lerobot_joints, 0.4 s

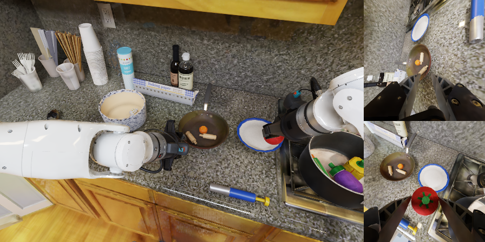R joints 42 -39 -31 -93 129 59 -18, 550 -202 187, 46 19 -87, 37 -93 0, 58. L joints -49 -44 53 -124 -63 29 2, 505 72 115, 64 -35 -68, -74 -7 -66, 25. Camera 87 -15 668, 68 15 -72, 21 -98 0
{"right_j1.pos": 41.7, "right_j2.pos": -38.7, "right_j3.pos": -31.2, "right_j4.pos": -92.8, "right_j5.pos": 129.2, "right_j6.pos": 59.4, "right_j7.pos": -18.1, "right_grip.pos": 75, "left_j1.pos": -48.7, "left_j2.pos": -44.0, "left_j3.pos": 53.1, "left_j4.pos": -124.0, "left_j5.pos": -63.1, "left_j6.pos": 28.7, "left_j7.pos": 1.8, "left_grip.pos": 32}

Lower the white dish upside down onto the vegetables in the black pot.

{"right_j1.pos": 46.1, "right_j2.pos": -37.9, "right_j3.pos": -40.4, "right_j4.pos": -85.4, "right_j5.pos": 114.7, "right_j6.pos": 59.4, "right_j7.pos": 0.7, "right_grip.pos": 23, "left_j1.pos": -39.7, "left_j2.pos": -56.5, "left_j3.pos": 47.4, "left_j4.pos": -118.9, "left_j5.pos": -64.6, "left_j6.pos": 30.0, "left_j7.pos": 9.6, "left_grip.pos": 31}
